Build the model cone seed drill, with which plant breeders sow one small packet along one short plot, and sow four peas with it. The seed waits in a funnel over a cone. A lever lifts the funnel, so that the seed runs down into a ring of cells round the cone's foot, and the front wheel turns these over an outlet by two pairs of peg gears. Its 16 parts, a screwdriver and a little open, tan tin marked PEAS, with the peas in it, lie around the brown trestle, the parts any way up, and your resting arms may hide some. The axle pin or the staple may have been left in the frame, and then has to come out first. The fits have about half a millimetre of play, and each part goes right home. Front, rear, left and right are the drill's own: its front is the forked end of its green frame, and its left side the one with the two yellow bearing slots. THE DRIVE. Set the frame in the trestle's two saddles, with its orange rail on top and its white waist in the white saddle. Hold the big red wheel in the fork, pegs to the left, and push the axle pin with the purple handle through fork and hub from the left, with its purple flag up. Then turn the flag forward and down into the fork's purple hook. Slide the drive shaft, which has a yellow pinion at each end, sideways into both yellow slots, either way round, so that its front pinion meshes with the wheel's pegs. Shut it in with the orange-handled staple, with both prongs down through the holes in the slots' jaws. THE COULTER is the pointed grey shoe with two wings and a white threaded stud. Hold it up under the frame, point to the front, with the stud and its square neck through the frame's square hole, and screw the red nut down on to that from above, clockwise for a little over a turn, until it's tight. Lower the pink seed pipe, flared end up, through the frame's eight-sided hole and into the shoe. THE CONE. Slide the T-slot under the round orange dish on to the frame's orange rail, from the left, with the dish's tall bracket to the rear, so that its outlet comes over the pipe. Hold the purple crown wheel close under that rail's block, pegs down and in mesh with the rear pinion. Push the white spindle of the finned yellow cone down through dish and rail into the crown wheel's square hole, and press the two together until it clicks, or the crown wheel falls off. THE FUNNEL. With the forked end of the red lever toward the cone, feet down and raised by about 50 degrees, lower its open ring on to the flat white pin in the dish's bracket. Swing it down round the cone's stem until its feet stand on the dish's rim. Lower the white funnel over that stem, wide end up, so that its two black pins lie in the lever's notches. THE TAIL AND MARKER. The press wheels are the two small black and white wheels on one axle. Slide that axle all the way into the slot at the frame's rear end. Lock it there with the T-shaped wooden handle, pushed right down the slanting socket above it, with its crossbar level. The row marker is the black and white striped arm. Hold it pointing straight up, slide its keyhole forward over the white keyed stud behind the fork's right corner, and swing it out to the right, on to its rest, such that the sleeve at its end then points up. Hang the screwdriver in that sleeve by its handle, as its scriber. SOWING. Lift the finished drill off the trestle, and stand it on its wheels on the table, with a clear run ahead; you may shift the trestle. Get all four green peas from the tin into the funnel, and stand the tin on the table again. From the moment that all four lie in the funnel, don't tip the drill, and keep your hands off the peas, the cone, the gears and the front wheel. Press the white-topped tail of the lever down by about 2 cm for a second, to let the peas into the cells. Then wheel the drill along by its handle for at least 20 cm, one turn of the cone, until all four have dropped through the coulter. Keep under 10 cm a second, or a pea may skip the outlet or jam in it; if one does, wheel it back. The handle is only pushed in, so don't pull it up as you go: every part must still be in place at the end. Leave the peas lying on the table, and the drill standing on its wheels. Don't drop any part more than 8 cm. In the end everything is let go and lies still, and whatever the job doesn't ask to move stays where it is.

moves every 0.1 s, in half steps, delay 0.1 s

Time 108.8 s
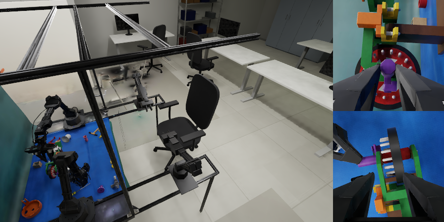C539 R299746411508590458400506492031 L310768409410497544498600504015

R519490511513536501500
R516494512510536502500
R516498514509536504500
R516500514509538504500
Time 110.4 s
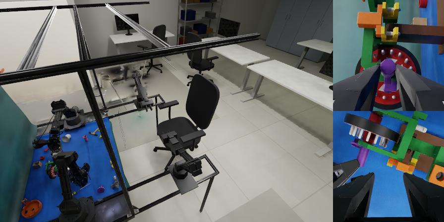C539 R304747420470593477441500581031 L310768409410496544498600504015

R509540519497534516500
R508536517498528514500
R504534515499522513500
R503530512501514512500
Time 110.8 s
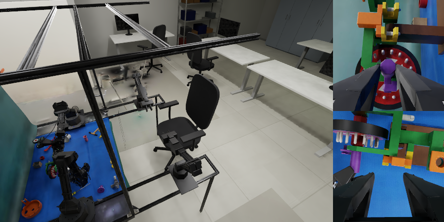C539 R305751421462590481457501590031 L310768409410496544498600504015

R499528511501510512500
R499530511503510512500
R501534512503510512500
R501534512503510512500
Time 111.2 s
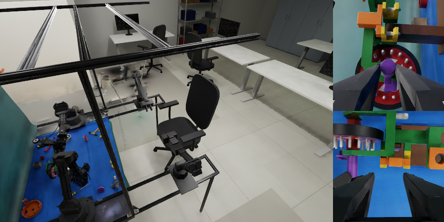C539 R305753422457589482464501593031 L310768409410496544498600504015

R500528509501506512500
R500522509502502510500
R502518510503500508500
R503516508504500506500
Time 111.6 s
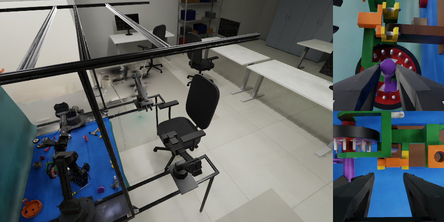C539 R304755422454587483467501595031 L310768409410496544498600504015

R501514507504500506500
R501514507504500506500
R501512507504500506500
R503508504
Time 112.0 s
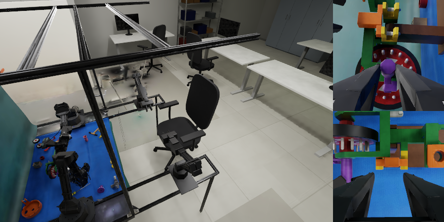C539 R305756423453587484467500595031 L310768409410496544498600504015

R501506503
hold
hold
hold
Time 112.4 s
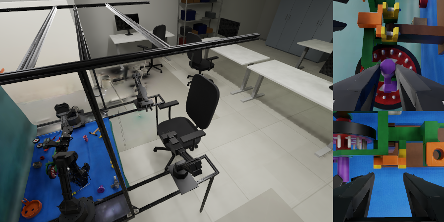C539 R305757423452586485467498594031 L310768409410496544498600504015

R493506497499500497500
R488514492498500495500
R486518493498500495500
R483514494
R483502494
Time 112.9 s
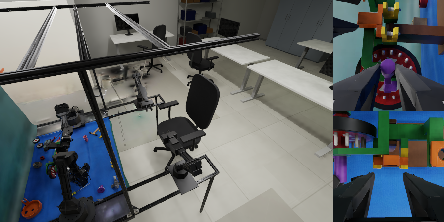C539 R304761423453587485466498594031 L310768409410496544498600504015

R483496494
R486496496
R486496496
R486494498
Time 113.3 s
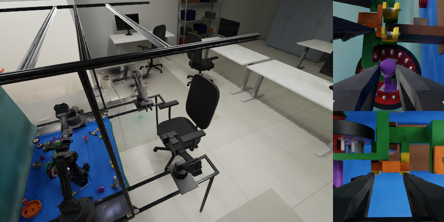C539 R303765423453587485466497594031 L310768409410496544498600504015

R486492498499504497500
R488486497
R491484496
R494484495
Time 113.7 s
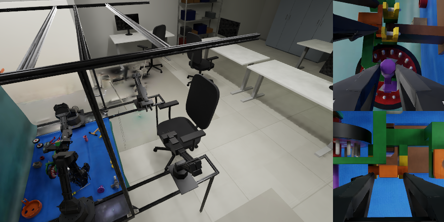C539 R302766423453587487467496594031 L310768409410496544498600504015

R495484496
R494482495
R494482495
R494482495
R498482495
R497486496
R501492498
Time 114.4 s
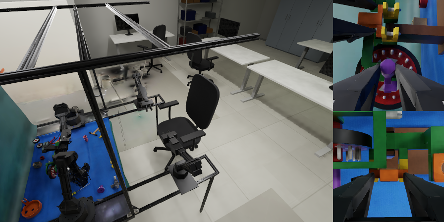C539 R301765422453587487468498595031 L310768409410496544498600504015

R502496501
hold
R502498501500498500469
R502500501500498500469
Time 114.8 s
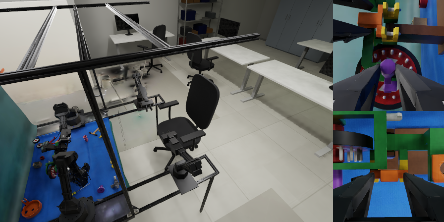C539 R301764422454587486468498595024 L310768409410496544498600504015

R502502501500500500483
R500502500500500500484
R500502500500500500484
R500502500500500500484
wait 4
R500502500499498502490
R502500501500496504490
R497496501500496504490
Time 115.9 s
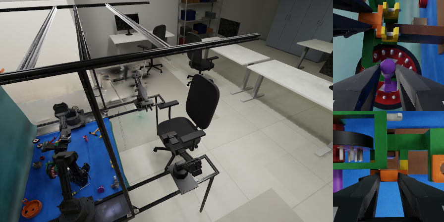C539 R301764422454587486468499595017 L310768409410496544498600504015

R496494500499498506490
R497490501
R497486501
R498484499
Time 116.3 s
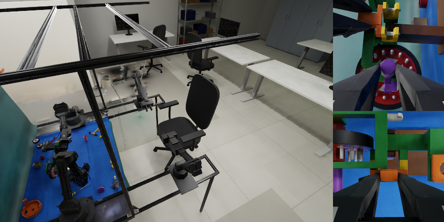C539 R301764422453587485467498594017 L310768409410496544498600504015

R498480499
R498478499
R497478496
R497480496
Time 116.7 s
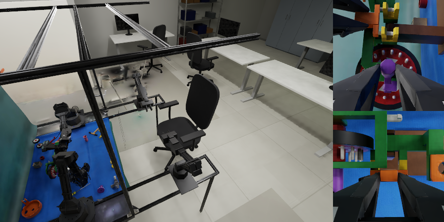C539 R301763422452586485467498594017 L310768409411496544498600504015

R499486497
R499490497
R499492497
R496492498
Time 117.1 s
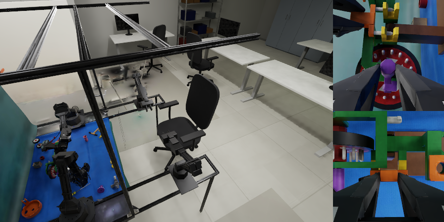C539 R301761422452586485467498594017 L310768409411496544498600504015

R499492497
R499494497
R501496498
hold
hold
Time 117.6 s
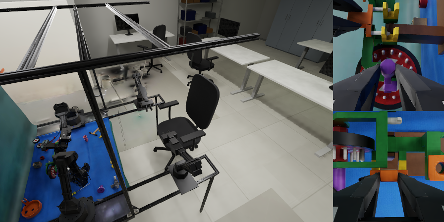C539 R301761422451586485467498594017 L310768409411496544498600504015

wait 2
R497496501501500498490 L500500500500500500520
R496490503504502497490 L500500500500500500520
R494482504 L522502499501504498515
R496480503503502495490 L543504498501506498500
R497472505504500495490 L541520488495500487500
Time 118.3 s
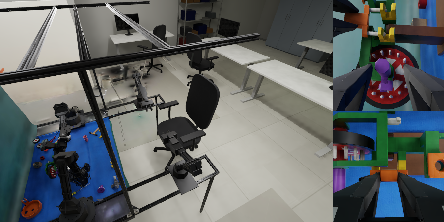C539 R301759422452587486467498594017 L312768409411497546498600504033

R496462509505502498490 L524536476490492475500
R496450509 L510530489492488465500
R501442507 L506518510496490461500
R504446497497500496490 L510512525498496457506
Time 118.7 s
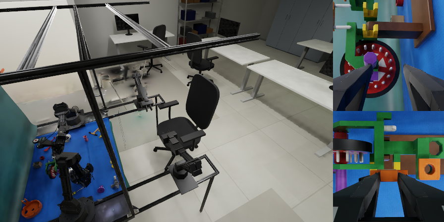C539 R300751423452587488467495594017 L317774407411516542517599498033

R507454490495500496490 L515510538501500456506
R506476492 L519510544501506456505
R504500497 L522510548501508456500
R503520499 L526510552497512459500
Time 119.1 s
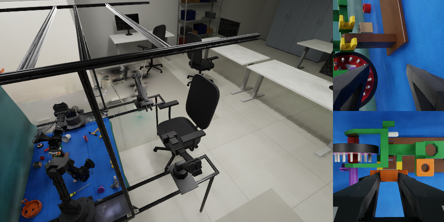C539 R301741422454588484467500595017 L321777413420540545542591495040

R503524499 L529508556496514461500
R503526499 L532506555496516463506
R503526499 L534504556496518463506
R503518499 L537504553497520463505
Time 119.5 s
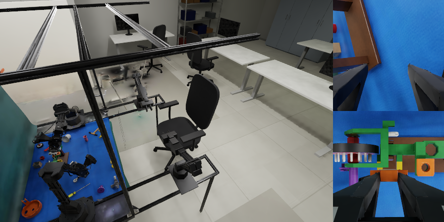C539 R301742422454588485467499595017 L327780420435557549559580485044

R500512500 L539504554497522465500
R500506500 L540502552496524467500
L542502551496526467500
L542500546497528468505
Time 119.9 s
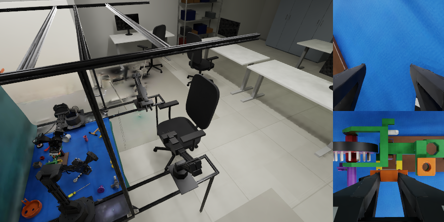C539 R301744422454588486467498594017 L336783428459574554572562469047

L543498545499528469505
L543500540498528471505
L544500538497528470500
L545504532497530470500
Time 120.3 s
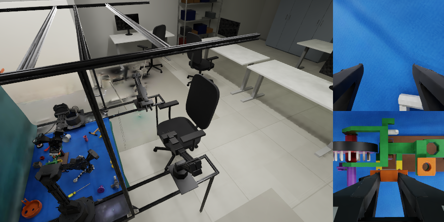C539 R301744422454588486467498594017 L344785432480580557574550455053

L544504528497528470500
L546502524497530470500
L548502520497532470500
L548500516498532471500
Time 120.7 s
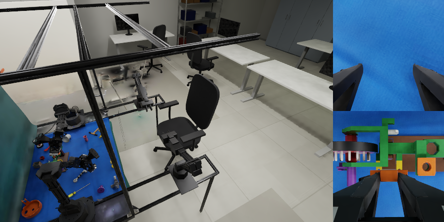C539 R301744422454588486467498594017 L353787434506583555572534440053

L548498511501530470500
L549496508502530468500
L548492507503528466500
L546490502503528466500
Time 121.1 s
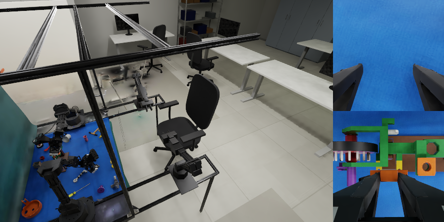C539 R301744422454588486467498594017 L363788434531581549564521426053

L547486500505526465500
L546482495505526465500
L548480492506526463500
L547476489508526464500
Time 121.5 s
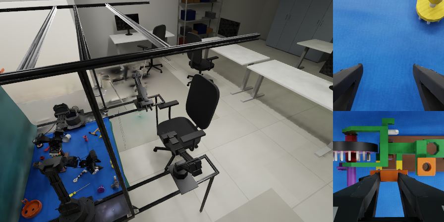C539 R301744422454588486467498594017 L374787430557571541551508414053

L545474490508524464500
L528478498507514475500
L522482499508510479500
L521486499507510481500
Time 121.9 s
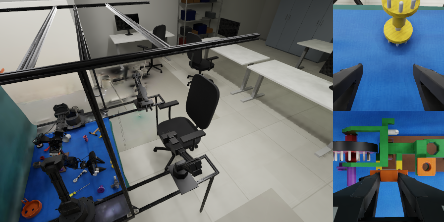C539 R301744422454588486467498594017 L380785427571561535542503409053

L521486497506510483500
L519488498505508485500
L515494505505504489500
L514500509503502493500
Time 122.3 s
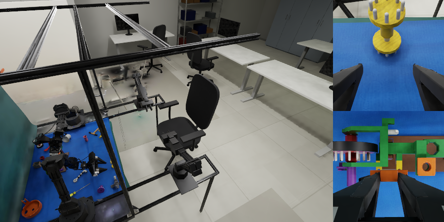C539 R301744422454588486467498594017 L384784425578554532537501407053

L515502511503500495500
L514502513503500495500
L511504514503498495500
L507500514
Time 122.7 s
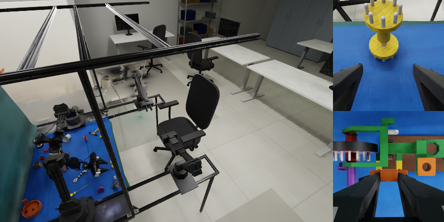C539 R301744422454588486467498594017 L386785426579553531537500407053

L501496512
L499494511
L499494511
L499494511
L499494511
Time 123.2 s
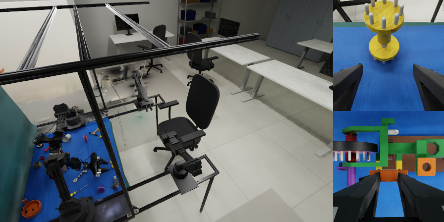C539 R301744422454588486467498594017 L387786426579553532538499407053

L498494508
L499496506
L498496504
hold
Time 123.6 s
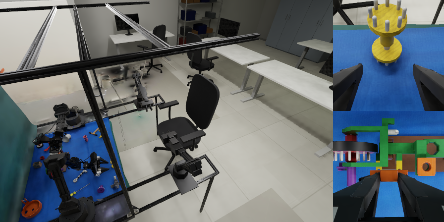C539 R301744422454588486467498594017 L387785427579552532538500407053

hold
hold
hold
L517508506502502501512
L531516510501504503512
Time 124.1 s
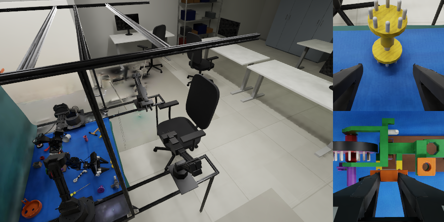C539 R301744422454588486467498594017 L387785427579552533538501407056

L533516509501504503507
L532518506
L524518509
L522516510
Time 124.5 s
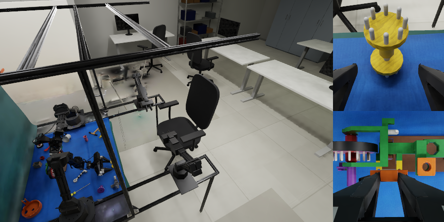C539 R301744422454588486467498594017 L392788429579552532536502407065

L515510505
L514510504
L513510506500498500500
L515512505
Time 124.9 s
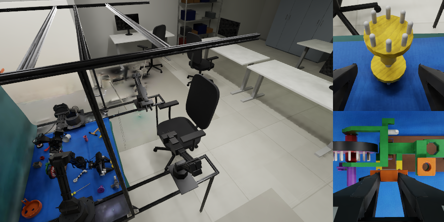C539 R301744422454588486467498594017 L394789431579552533537502407065

L516510503
L514510504
L510508502
L507506503
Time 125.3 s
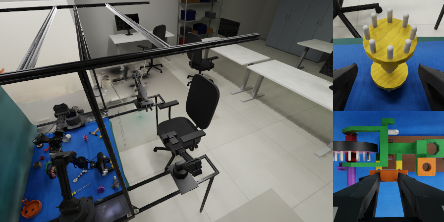C539 R301744422454588486467498594017 L396791432579551533538502407065

L504504500
L504504497
L504502497
L504502497
L503502499
hold
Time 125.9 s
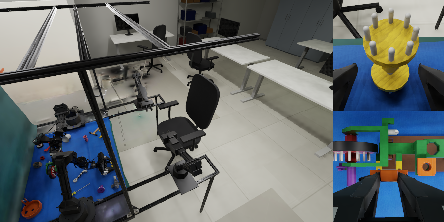C539 R301744422454588486467498594017 L397791432579552533537502407065

L501500498498500499460
L500500500498500499460
L500500500498500499460
L501500498498500499464
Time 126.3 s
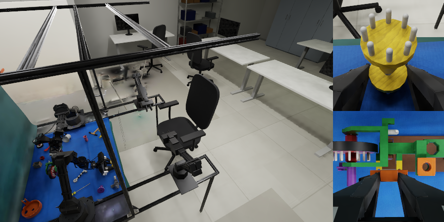C539 R301744422454588486467498594017 L397791432579552533537502407037

L500500500500500500464
L501500498500500500464
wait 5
L499486502
L497474501497498501490
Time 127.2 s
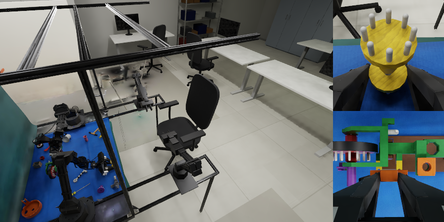C539 R301744422454588486467498594017 L397791432579552532537501407037

L487470509509500513490
L476468518521502525490
L470478521527504532490
L468486520528506535490
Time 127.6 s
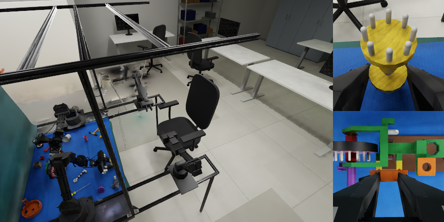C539 R301744422454588486467498594017 L394787435573558536536513408037

L466490520527506537490
L464492521527506537490
L464490521525506536490
L462492520525504536490
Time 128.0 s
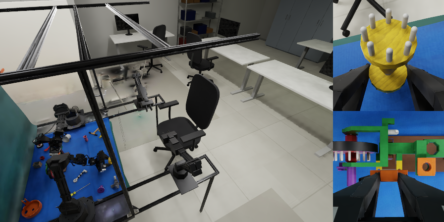C539 R301744422454588486467498594017 L388786438561566543527534410037

L459490521524506538490
L458490518522506537490
L456488519521504539490
L456488519520504538490
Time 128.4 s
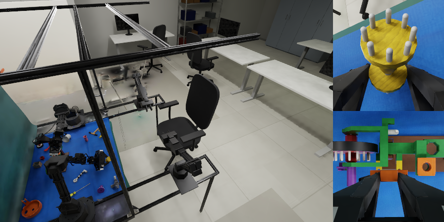C539 R301744422454588486467498594017 L382786441549572550515549414037

L454486518519504540490
L449486518519504540490
L448484516518506542490
L448484516516504541490
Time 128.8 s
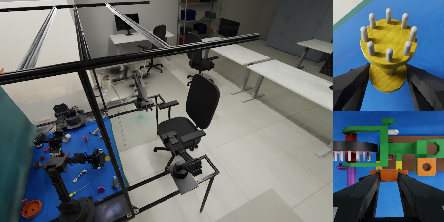C539 R301744422454588486467498594017 L374785445533575557498561421037

L447484515513504542490
L448484513512504541490
L446484512511504543490
L446482512511504543490
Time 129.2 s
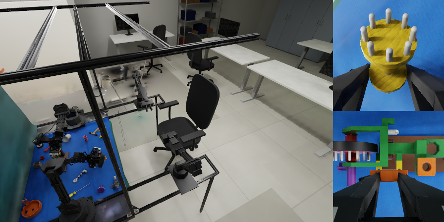C539 R301744422454588486467498594017 L365783447514577562477563426037

L444480511510506545490
L445478509508504544490
L443478508506504545490
L444478507506504545490
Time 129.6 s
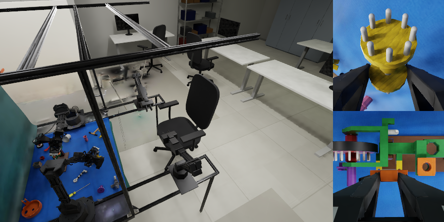C539 R301744422454588486467498594017 L357782448498576564460558430037

L445478505501504545490
L443476504501502545490
L442476501500500542490
L444474502499500544490
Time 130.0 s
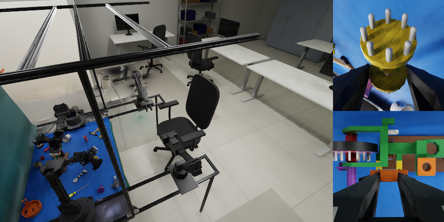C539 R301744422454588486467498594017 L348780449481574565443545431037

L445472503497502545490
L445472503497502545490
L445472503495502544490
L445472503495502544490
